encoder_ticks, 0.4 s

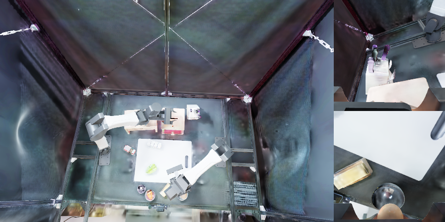R joints 42 108 89 -70 0 106, -261 -122 89, 0 0 -100, 38 -92 0, 39. L joints 23 97 62 11 17 32, 191 -75 148, 12 -91 -39, -92 4 -38, 44. Camera -277 -31 1345, 39 1 -92, 2 -100 0
2528,3278,3055,1247,2049,3255,39,2313,3149,2753,2170,2243,2409,44

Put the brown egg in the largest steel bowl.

2528,3278,3055,1247,2049,3255,24,2330,3220,2806,2276,2261,2447,44
